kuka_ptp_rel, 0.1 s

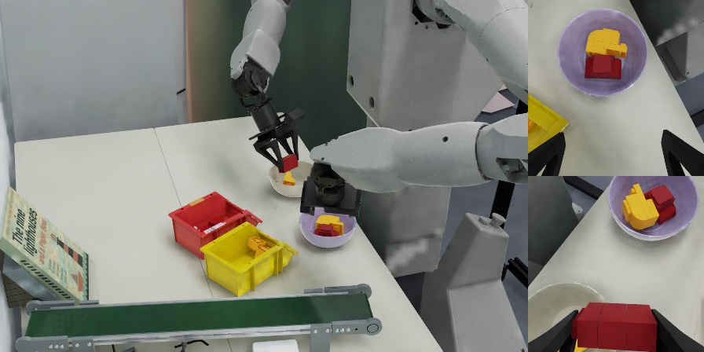R joints -41 -58 78 121 -7 -17 59, 291 -60 123, -32 51 -79, 85 53 0, 55. L joints 43 80 -79 -127 9 8 57, 280 213 147, -24 -46 -85, -89 45 1, 74. Camera 797 1475 1054, -24 -82 -52, -96 28 0

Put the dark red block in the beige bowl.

R: PTP_REL {A1 0.27, A2 -0.69, A3 0.19, A4 0.45, A5 0.03, A6 0.25, A7 -0.02}
R: GRIP(14.9)
L: GRIP(74.8)
